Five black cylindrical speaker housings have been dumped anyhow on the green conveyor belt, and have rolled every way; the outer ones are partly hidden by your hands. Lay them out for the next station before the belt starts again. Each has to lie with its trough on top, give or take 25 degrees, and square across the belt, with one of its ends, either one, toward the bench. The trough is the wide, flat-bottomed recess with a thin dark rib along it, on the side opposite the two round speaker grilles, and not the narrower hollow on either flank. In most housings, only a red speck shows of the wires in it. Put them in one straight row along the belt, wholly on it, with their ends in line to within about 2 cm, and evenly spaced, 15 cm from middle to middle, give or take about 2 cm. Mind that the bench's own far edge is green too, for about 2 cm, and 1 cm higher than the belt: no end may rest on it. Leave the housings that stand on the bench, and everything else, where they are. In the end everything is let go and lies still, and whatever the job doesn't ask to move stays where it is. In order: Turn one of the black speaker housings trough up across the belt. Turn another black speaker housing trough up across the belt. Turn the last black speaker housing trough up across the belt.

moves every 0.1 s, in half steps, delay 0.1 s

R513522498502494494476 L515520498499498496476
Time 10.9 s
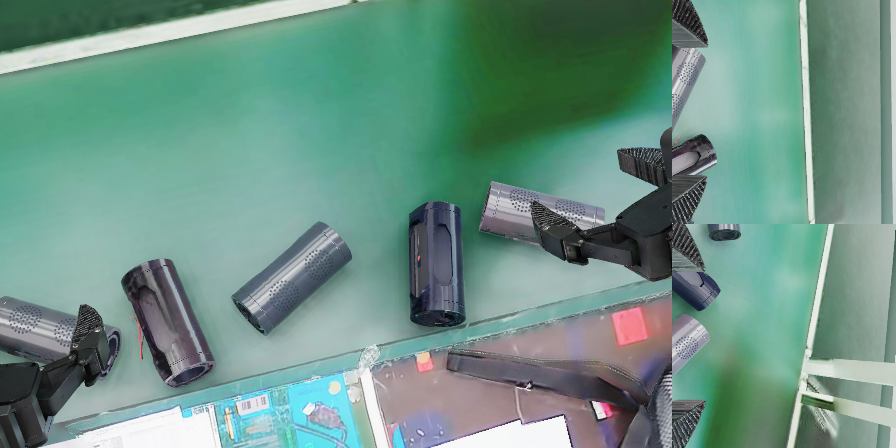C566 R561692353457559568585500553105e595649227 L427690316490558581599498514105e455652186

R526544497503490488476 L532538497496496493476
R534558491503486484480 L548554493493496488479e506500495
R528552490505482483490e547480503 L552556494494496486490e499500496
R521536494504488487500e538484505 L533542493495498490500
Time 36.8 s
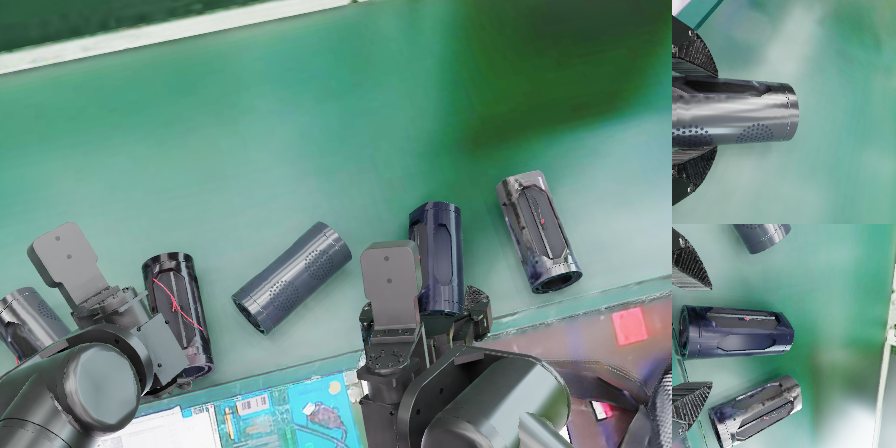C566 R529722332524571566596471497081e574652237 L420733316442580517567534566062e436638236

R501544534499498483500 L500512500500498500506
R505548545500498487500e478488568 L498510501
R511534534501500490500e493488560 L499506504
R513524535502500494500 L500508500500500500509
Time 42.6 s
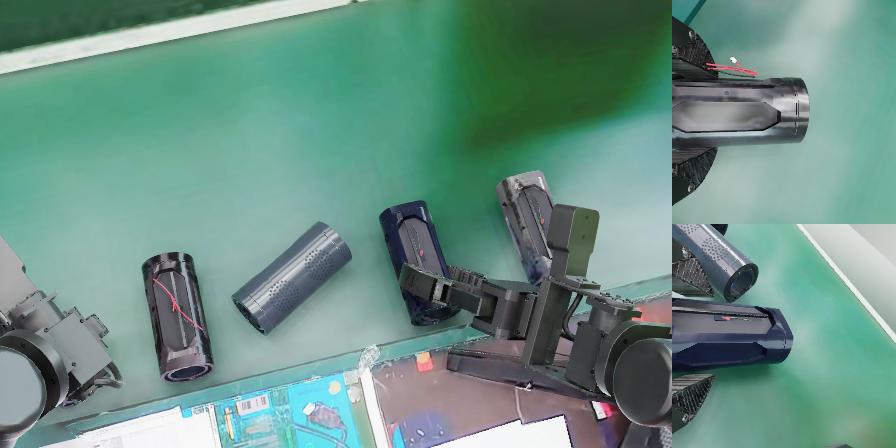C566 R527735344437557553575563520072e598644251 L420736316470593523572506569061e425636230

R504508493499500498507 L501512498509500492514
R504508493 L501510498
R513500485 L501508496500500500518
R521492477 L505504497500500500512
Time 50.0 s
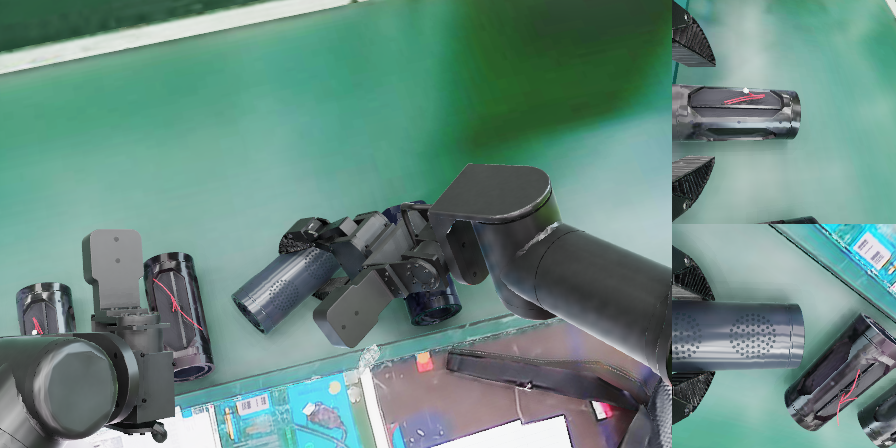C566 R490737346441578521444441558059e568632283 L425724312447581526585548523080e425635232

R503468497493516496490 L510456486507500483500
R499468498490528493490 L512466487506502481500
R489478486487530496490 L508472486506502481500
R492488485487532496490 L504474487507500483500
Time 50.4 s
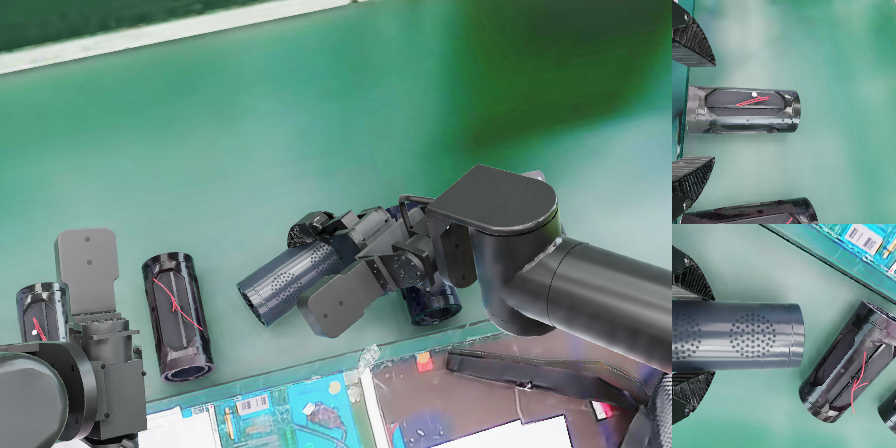C566 R492733346450583525449449569059e577633281 L428716310458585530590536524080e418633225

R501494490485534494490 L506478487507500483500
R497494489485532495490 L506480487505502483500
R492492491484530497490 L504480487505500483500
R494492492484532497490 L503480488505500483500
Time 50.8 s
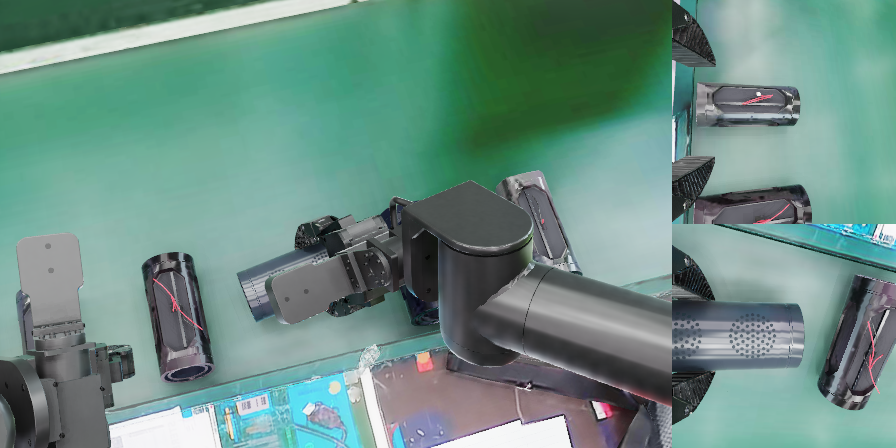C566 R494733343461588526466460585059e577635278 L429711308468588535594524525080e411631218

R494492492484532497490 L504482487506502481500
R493494489482532499490 L501480488507500483500
R494494492483532501490 L502482486507500483500
R495494494483532501490 L506482485506502481500
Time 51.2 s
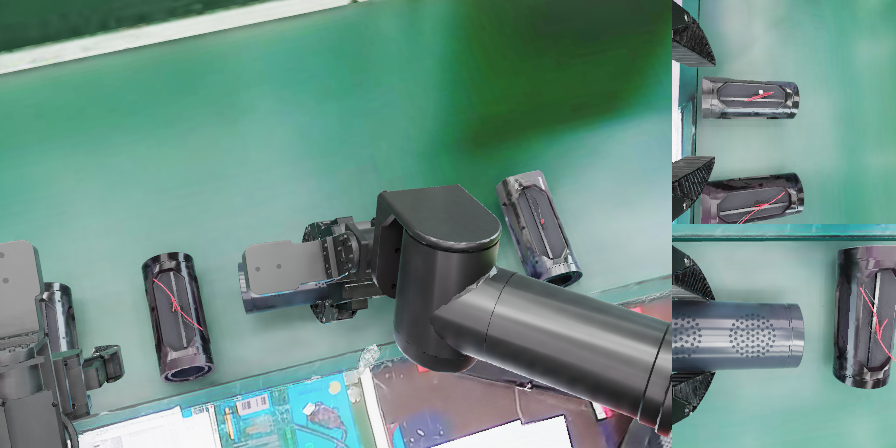C566 R495733341469592523487472595059e571637277 L430707306480590539596510526080e406628212

R498496493483534501490 L501490484504500487500
R496494493483534501490 L503496484503500488500e492496471
R496496493482532503490 L506502487502502494500
R495496494482532505490 L498502493
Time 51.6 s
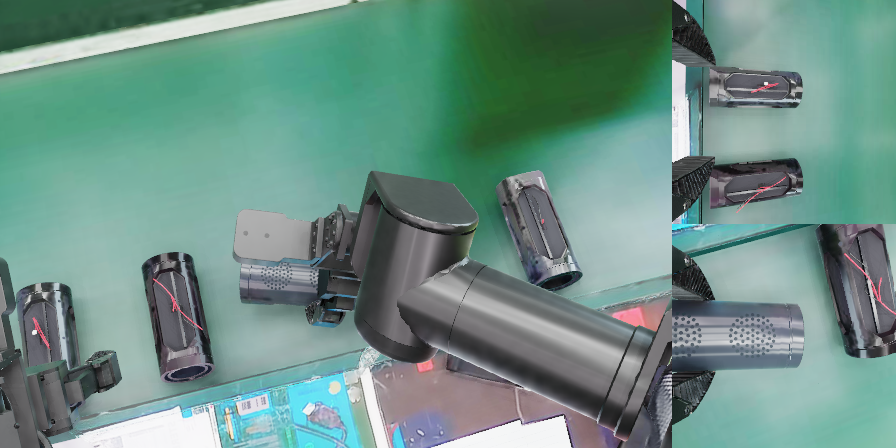C566 R495733339475595518510484598059e565637276 L431705304489590543597500525080e403626207

R497494497484534506490
R495494494484534506490
R494498492483534508490e481492507
R496502493483534509490e485492508
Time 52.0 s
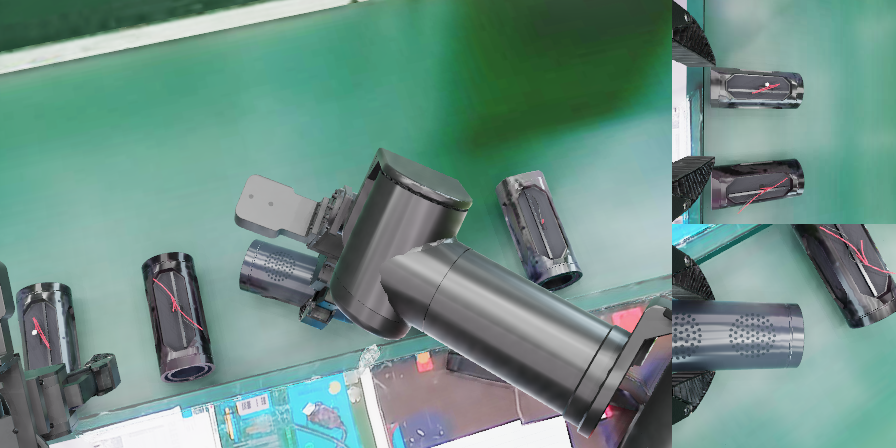C566 R495733337475596512534497594059e559637275 L431705303489590543597500525080e404626206

R499502502487532509490
R494504498486532511490
R493504494489520507490
R497506495492516506490
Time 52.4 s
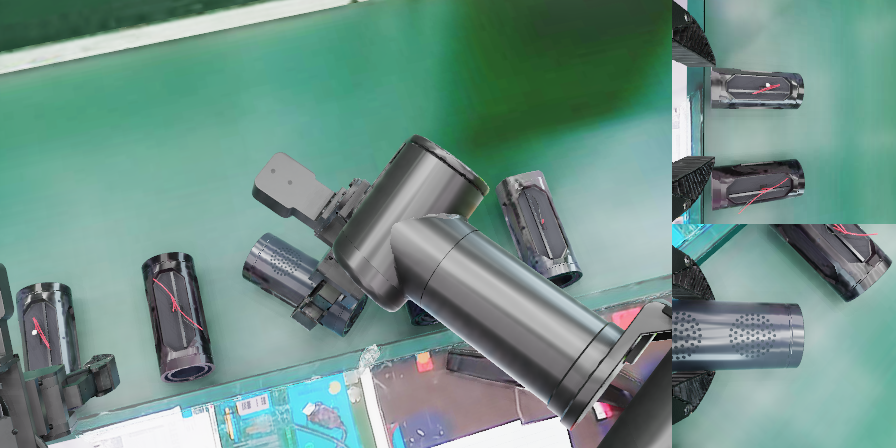C566 R496734336473596508554508584059e557636276 L431705303489590543597500525080e403626206

R493508496491518508490e500494508
R495506496494514507490e503492511
R503498509
R498494508
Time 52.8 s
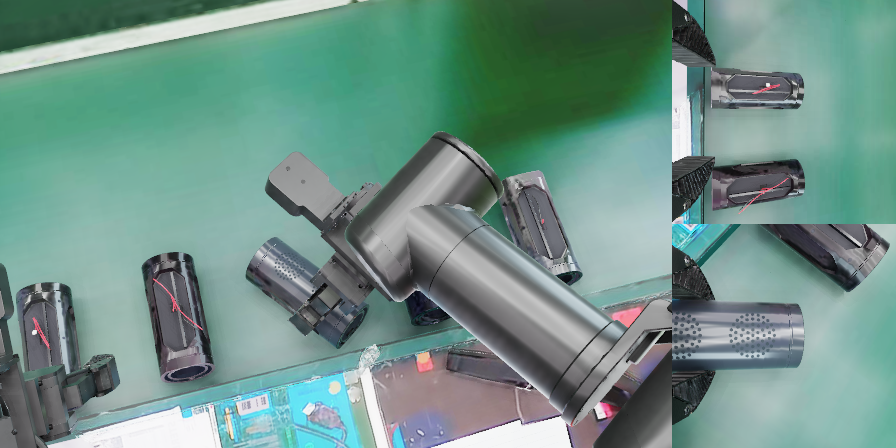C566 R496736335470595506562514577059e557636276 L431705303489590543597500525080e403626206

R493494504
R495496503
R495496503
R493496502
R493496502
R495496503
R495496503
R495496503
R495496503
R495496503
R495496503
R497496503
hold
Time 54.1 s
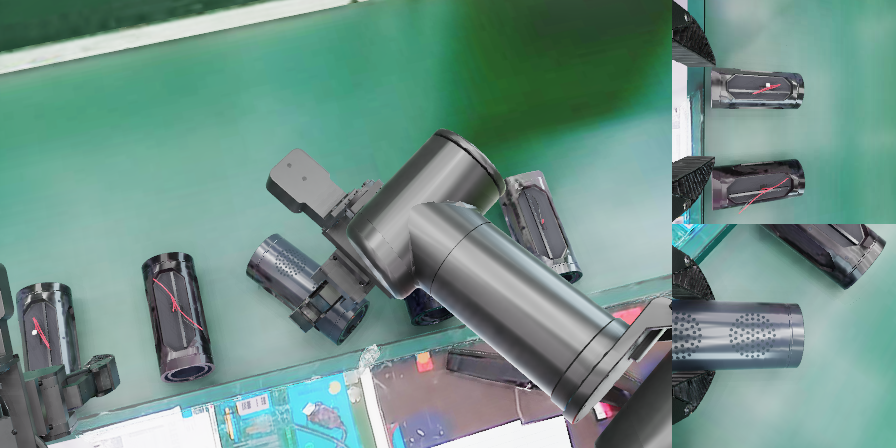C566 R496736335470595507562514577059e557636276 L431705303489590543597500525080e403626206

hold
hold
hold
R498508499500500500506
R498516499
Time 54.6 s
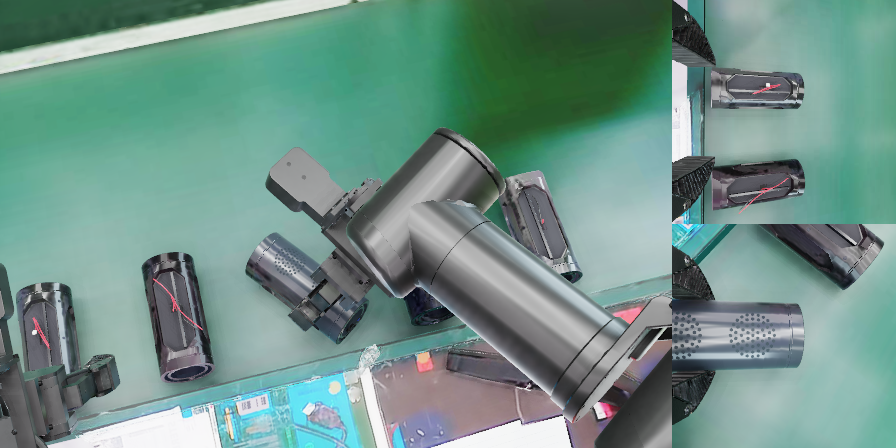C566 R495736336470595507562514577059e557635276 L431705303489590543597500525080e403626206

R501516496498502499514
R502512499
R502506499501500498520
R505504497499500498513e509492511
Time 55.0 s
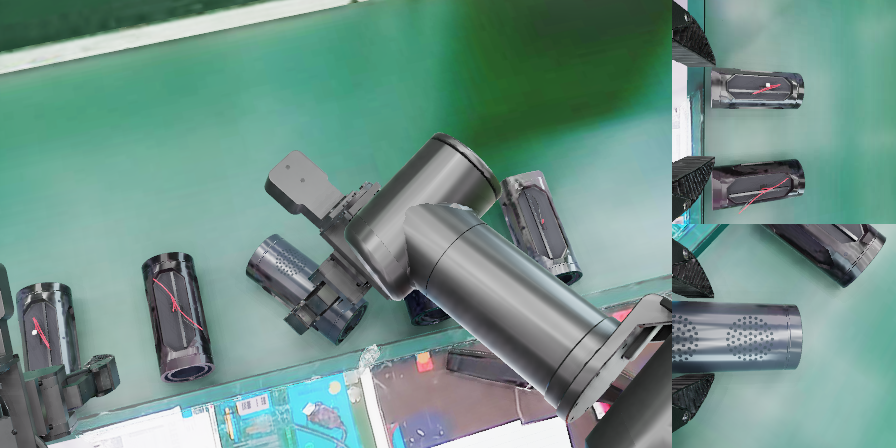C566 R495738336469595507562514577071e555635277 L431705303489590543597500525080e403626206

R503502497498500499508e511492514
R515502506
R510504501507500496521
R505504497516500496520
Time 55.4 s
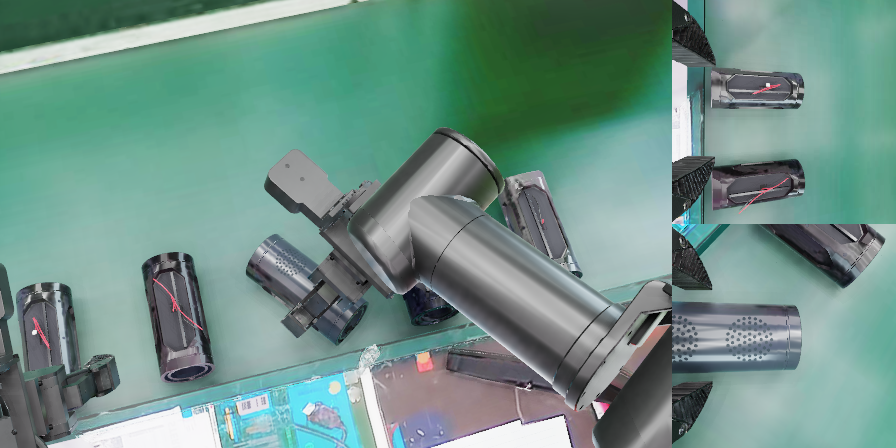C566 R494737336470595508562513577083e557634278 L431705303489590543597500525080e403626206

R505506491523502494516
R509508492529502492506e540536458
R503506490531500495500e540532458
R507508492531496493500
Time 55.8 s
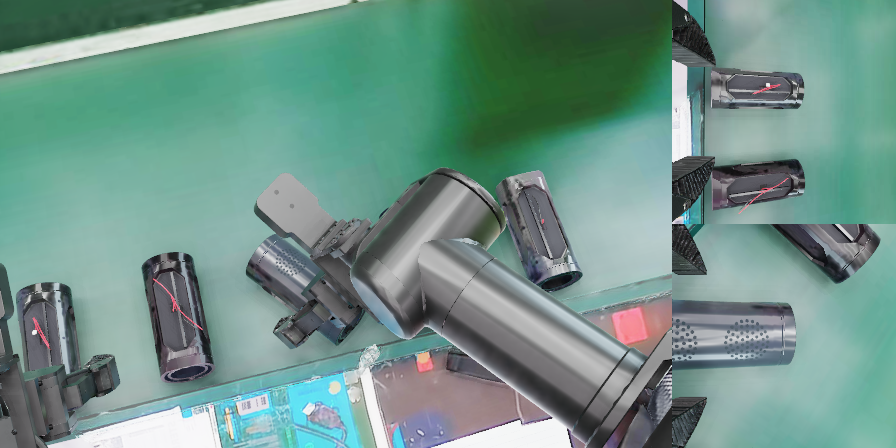C566 R494736338473593527563495577102e562640271 L431705303489590543597500525080e403626206

R503508488532496491500
R504508487534496491500
R504510487531494493494
R506512485529494492494e521512473
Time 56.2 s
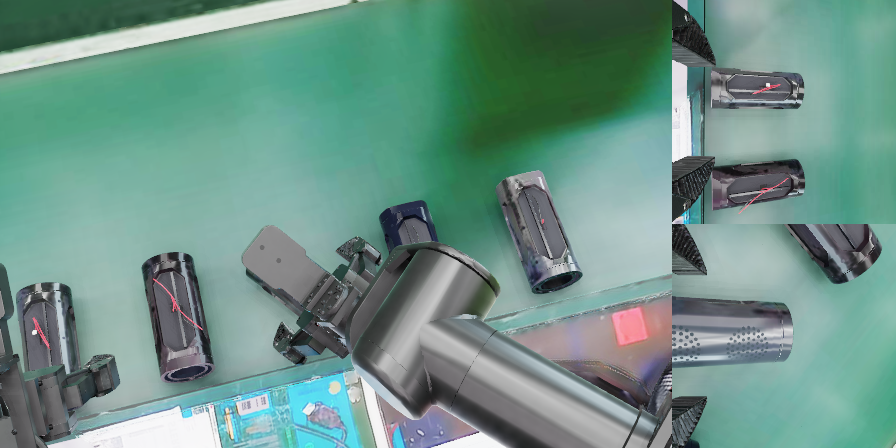C566 R494736338477584550560472575101e567645262 L431705303489590543597500525080e403626206

R505510489532494491495e518508480
R505510489532492491500
R508512488524492490485
R510514488517494492486
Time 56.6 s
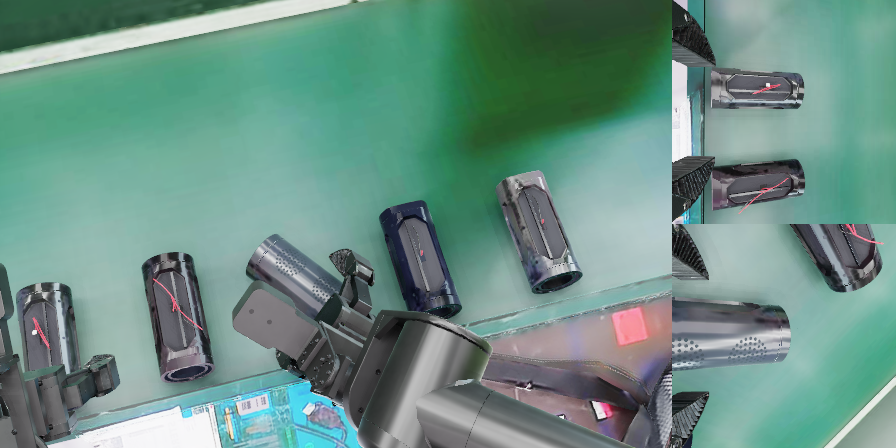C566 R494736338478571567555452568094e569648258 L431705303489590543597500525080e403626206

R508510494507498496460
R509512492501500498460
R505508497501500498467
R506508495499500498483e502496513
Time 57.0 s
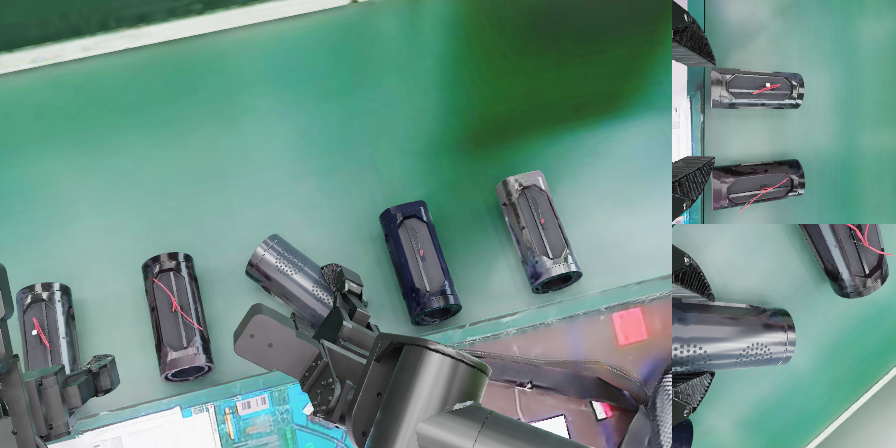C566 R495736338478567571553447566061e570648257 L431705303489590543597500525080e403626206

R506492493496500499483e516494515
R506474495496498501483
R502474499486500511490
R499480502478500518490
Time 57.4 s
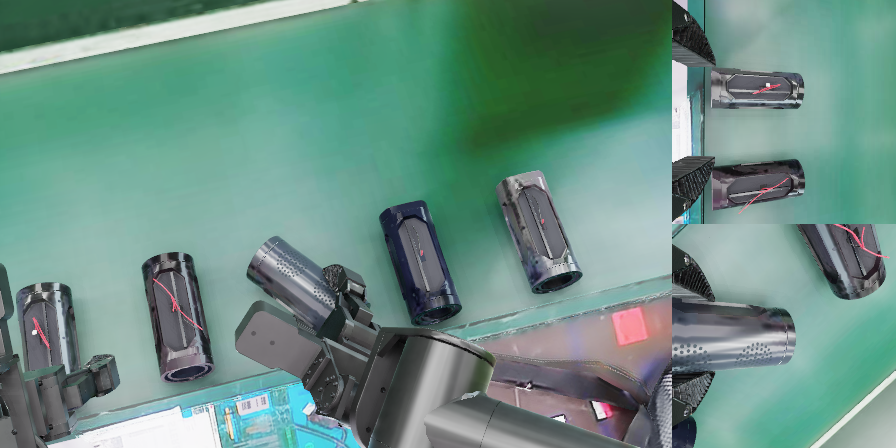C566 R495734336477570568554451569061e573647259 L431705303489590543597500525080e403626206

R508488509475502520490
R507492511475502522490
R505494512475502522490
R507494512475502522490
